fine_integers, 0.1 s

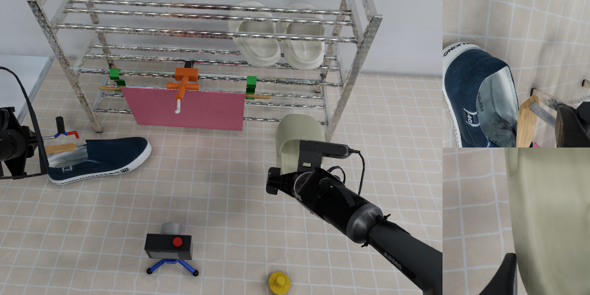R 393 -129 111, 55 -4 -83, -7 -100 0, 93. L 423 469 162, 67 12 -74, 72 16 68, 15. Camera 10 11 764, 58 5 -81, 8 -100 0
39274,-12936,11140,29880,-1137,9053,9349,42260,46942,16209,16096,19836,7591,1462

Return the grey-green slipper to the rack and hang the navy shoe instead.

39749,-12663,12100,29799,-886,9566,5241,42262,46932,16207,16105,19826,7592,0
